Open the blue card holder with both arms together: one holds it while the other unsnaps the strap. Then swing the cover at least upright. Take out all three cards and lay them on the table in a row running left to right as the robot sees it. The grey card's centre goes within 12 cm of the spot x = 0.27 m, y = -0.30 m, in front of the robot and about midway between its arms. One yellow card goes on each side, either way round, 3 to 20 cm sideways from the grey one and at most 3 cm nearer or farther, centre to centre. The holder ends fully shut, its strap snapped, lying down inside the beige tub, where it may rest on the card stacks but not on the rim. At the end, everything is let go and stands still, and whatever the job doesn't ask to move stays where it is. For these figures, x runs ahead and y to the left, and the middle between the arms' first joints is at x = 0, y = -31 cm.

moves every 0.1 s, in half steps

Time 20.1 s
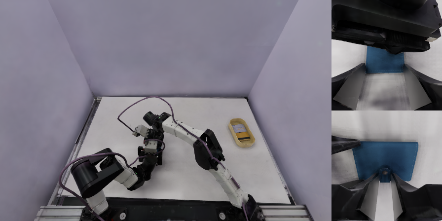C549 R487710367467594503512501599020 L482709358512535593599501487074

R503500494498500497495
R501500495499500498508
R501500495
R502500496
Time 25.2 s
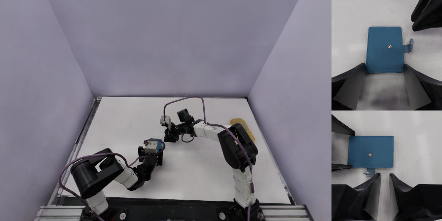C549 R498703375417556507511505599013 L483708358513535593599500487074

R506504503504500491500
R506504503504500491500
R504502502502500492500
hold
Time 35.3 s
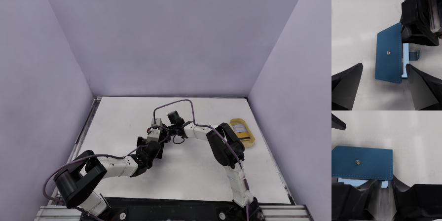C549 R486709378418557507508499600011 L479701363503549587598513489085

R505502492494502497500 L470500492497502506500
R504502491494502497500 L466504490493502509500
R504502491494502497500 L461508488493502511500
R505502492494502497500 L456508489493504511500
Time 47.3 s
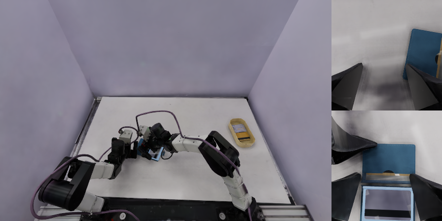C549 R470709364424560525533503594091 L445709366506550586599509488085

R495518508
R497522506
R497520506
R497520506
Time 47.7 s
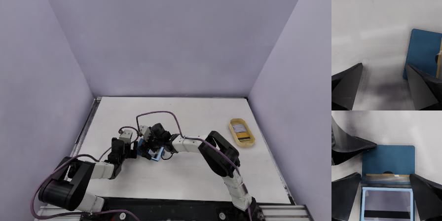C549 R470709365424559525533502594091 L445709366506550586599509488085

R499522505
R499522505
R499522505
R500522504
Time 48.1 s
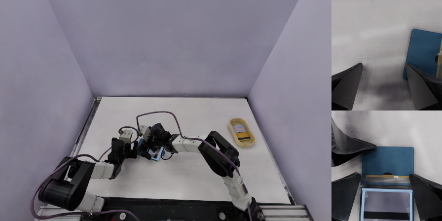C549 R470709365423559526533502594091 L445709366506550586599509488085

R502522503
R501516502
R504514500 L501504497
R504514500
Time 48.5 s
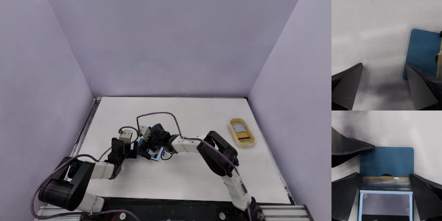C549 R469710366423558526533502594091 L445709366506550586599509488085

R503512498
R505512497
R505510497
R505510497
R505510497 L499504498
R505510497 L499504498
R505510497
R505510497
R505510497
R505510497
R505508497
R505510497
R503508498
R503508498
R503508498
R503508498 L499504498
R503508498 L499504498
R503508498 L499504498
R503508498498502497495
R503508498498502497495
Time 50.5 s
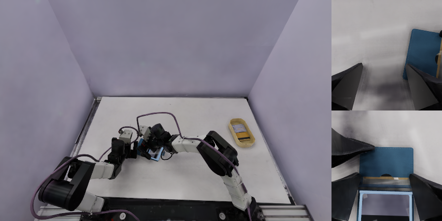C549 R469710366423558526533501594091 L445709366506550586599509488085

R502508496 L499504498
R503508494
R501506495
R501506495
R501504495499500498495
R501504495499500498495
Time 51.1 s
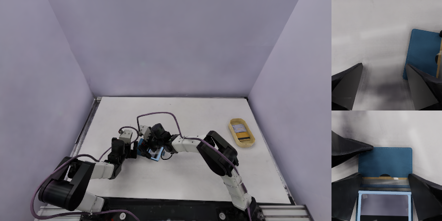C549 R469710366423558527534501594086 L445709366506550586599509488085

R501504495 L501504497
R501504495499500498507
R501504495
R500504496
R501504495 L499504498
R502504496 L499504498
R502504496 L499504498
R502504496
R502504496 L499504498
R501504495
R501504495 L499504498
R500504496
R502504496
R502504496 L501504497
R502504496
R501504495 L501504497
R501504495 L499504498
R501504495 L499504498
R502504496 L499504498
R505490497 L499504498
R507478496 L499504498
R509472495 L499504498
R513468495
R515470494 L499504498
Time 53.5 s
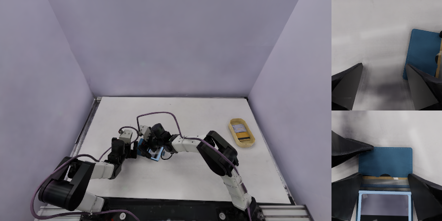C549 R469710366423558526533501594085 L445709366506550586599509488085

R517470493 L501504497
R517470493
R517470493 L501504497
R517470493 L499504498
R517470493 L499504498
R514472492 L499504498
R505472497 L499504498
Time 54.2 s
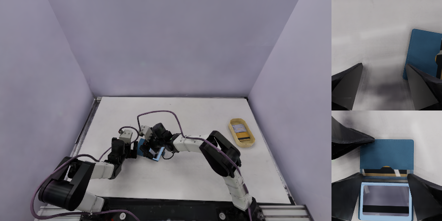C549 R473710364426562525534503594083 L446709366506550586599509488085

R493476504504500507500 L498504497
R500500500500500500500 L498504497
R500500500 L499504498
L499504498
L499504498
R497490502505500504514 L499504498
R495484503507502508509 L501504497
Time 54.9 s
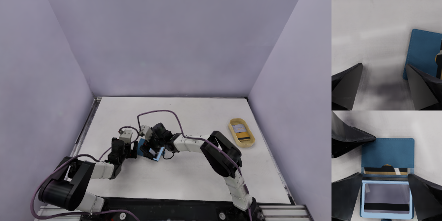C549 R473709364426562524534504594088 L446709366506550586599509488085

R495484503508502509507 L501504497
R489488509507502508500 L501504497
R484490512506502506500 L498504497
R482492513506502506500 L498504497
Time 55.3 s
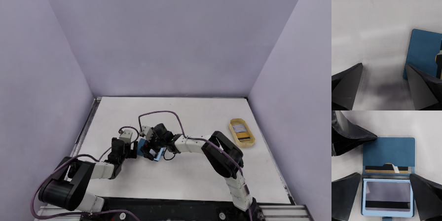C549 R474709363425561525534503594091 L446709366506550586599509488085

R480492514506502506500 L498504497
R480492514506502506500 L499504498
R480492514506502506500 L498504497
R480492514506502506500 L499504498
R480492514506502506500 L499504498
R482492513506502506500 L501504497
R483492515506502506500 L501504497
R485492514506500506500 L501504497
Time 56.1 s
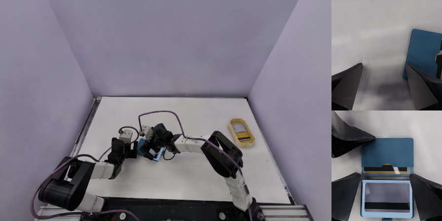C549 R473709364425561526535503593091 L446709366506550586599509488085

R487490513505500504500 L498504497
R488490507505498504500 L498504497
R491488505505498504500 L498504497
R492486502505498504500 L499504498
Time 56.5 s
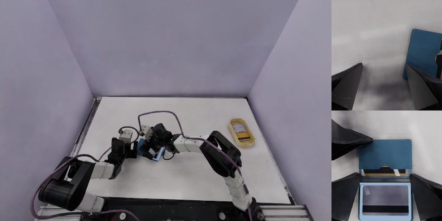C549 R473710365425561527536503593091 L446709366506550586599509488085

R495486503505498504500 L499504498
R495486503 L498504497
R495488503 L501504497
R494488501 L501504497
R496490500 L501504497
R498492501 L498504497
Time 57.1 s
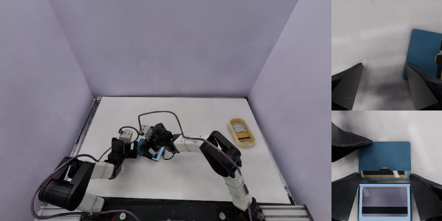C549 R472709366425559528536502593091 L446709366506550586599509488085

R500494500 L498504497
R500494500 L498504497
R500496500 L499504498
R502496499 L499504498
R502496499 L499504498
R502496499 L501504497
R502496499 L501504497
L501504497
L499504498
L499502498
L498504497
R495498496 L498504497
R489498493500498500500 L498504497
R490500494 L499504498
R490500494 L501504497
R490502494 L501504497
R490502494 L501504497
R490502494 L499502498
R490502494 L499502498
R490502494 L499504498
